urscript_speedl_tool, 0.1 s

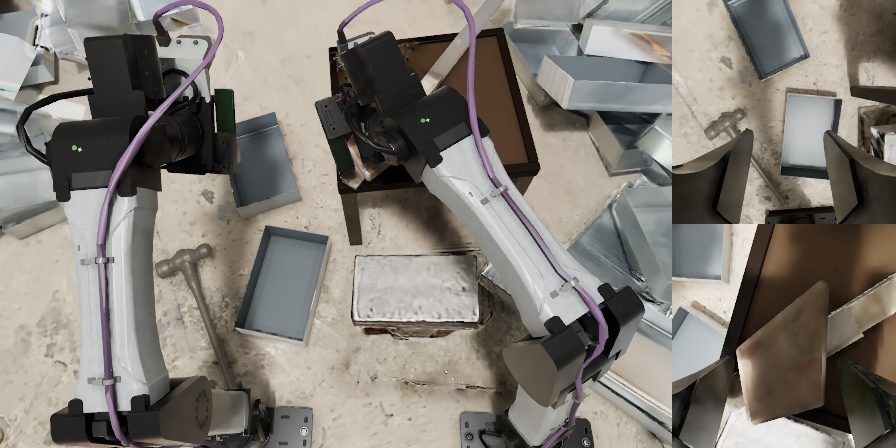R -5 607 402, -24 74 63, 93 0 36, 86. L -221 546 360, 9 75 65, 99 0 -14, 58. Camera 884, -9 91 41, 100 10 0

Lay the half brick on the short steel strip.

speedl(in_tool([0.022, 0.000, -0.036, -0.01, -0.05, -0.01]), a=5) # right
rq_move(1) # right
speedl(in_tool([0.000, 0.000, 0.000, 0.00, 0.00, 0.00]), a=5) # left
rq_move(84) # left
